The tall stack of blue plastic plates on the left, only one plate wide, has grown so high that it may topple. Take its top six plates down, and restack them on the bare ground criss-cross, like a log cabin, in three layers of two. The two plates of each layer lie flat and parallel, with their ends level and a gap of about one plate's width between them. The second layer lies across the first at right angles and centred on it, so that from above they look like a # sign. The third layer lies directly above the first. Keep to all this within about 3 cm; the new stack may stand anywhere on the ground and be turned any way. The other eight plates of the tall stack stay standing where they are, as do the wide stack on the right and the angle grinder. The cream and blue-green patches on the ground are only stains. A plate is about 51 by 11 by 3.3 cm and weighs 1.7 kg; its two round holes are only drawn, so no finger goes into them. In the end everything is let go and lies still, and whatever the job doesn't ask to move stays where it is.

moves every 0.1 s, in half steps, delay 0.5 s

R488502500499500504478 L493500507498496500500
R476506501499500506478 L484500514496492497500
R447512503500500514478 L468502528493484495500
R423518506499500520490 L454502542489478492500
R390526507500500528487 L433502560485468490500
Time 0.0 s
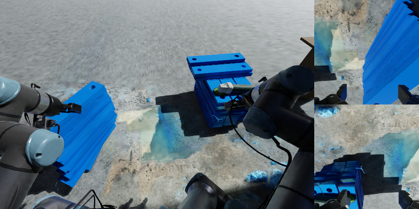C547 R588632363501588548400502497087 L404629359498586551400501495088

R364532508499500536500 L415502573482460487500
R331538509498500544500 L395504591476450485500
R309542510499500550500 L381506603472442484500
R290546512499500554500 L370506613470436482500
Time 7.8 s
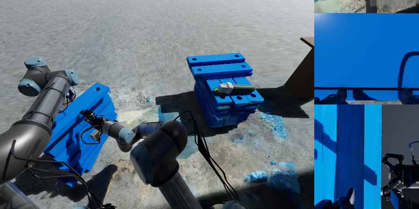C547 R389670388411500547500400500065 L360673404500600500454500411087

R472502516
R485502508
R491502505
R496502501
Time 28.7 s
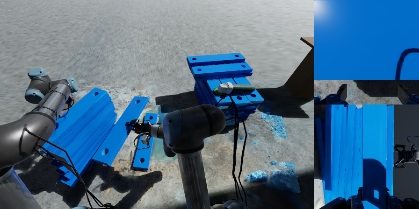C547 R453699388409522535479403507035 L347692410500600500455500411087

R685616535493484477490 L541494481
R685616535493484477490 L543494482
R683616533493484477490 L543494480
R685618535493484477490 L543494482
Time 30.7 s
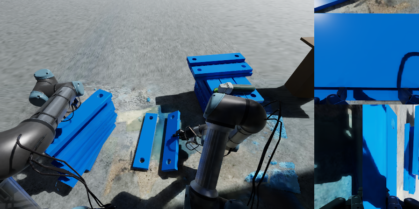C547 R529766406419558512443418508035 L359689404500600500455500411087

R498502498 L504502501
R498502498 L504502501
L504502501
L504502501
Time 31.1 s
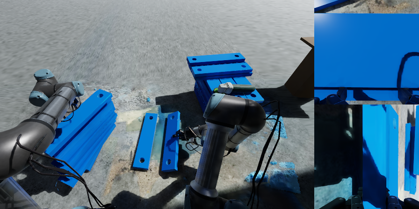C547 R529767406419557512443418508035 L359689404500600500455500411087

L504502501
L504502501
L504502501
L504502501
L504502501
L504502501
R500500500500500500531 L504502501
R500502500500500500531 L504502501
R500502500500500500531 L504502501
R500504500500500500531 L504502501
R506512499500500498529 L504502501
R512524498500500498513 L504502501
R519534496 L504502501
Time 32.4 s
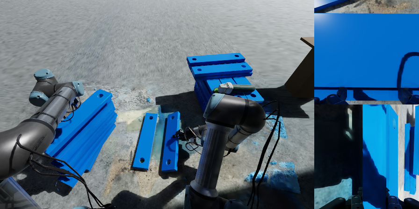C547 R529767406419557512444418508035 L359689404500600500455500411087

R525542495 L504502501
R533538492 L504502501
R542534492 L504502501
R550524491 L504502501
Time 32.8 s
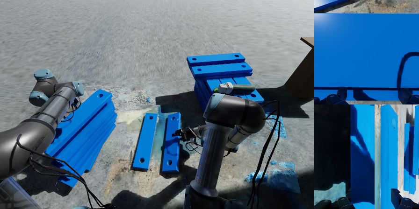C547 R529767406418557512444418508066 L359689404500600500455500411087

R556516489 L504502501
R556502489 L504502501
R556492489 L504502501
R545462492 L504502501
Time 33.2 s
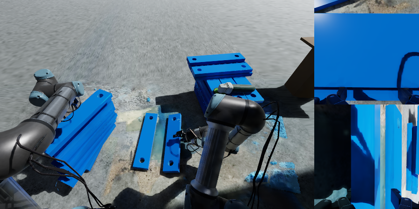C547 R532771405419557512444418508066 L359689404500600500455500411087

R537436493 L504502501
R523400491 L504502501
R512372489500500500500 L504502501
R464360485501504506500 L504502501
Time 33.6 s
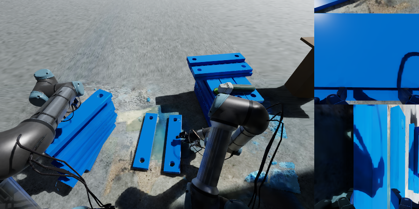C547 R537773405419557512444418508066 L359689404500600500455500411087

R420356477501506510500 L504502501
R373368473502508516500 L504502501
R339380468503510521500 L504502501
R317390465503512523500 L504502501
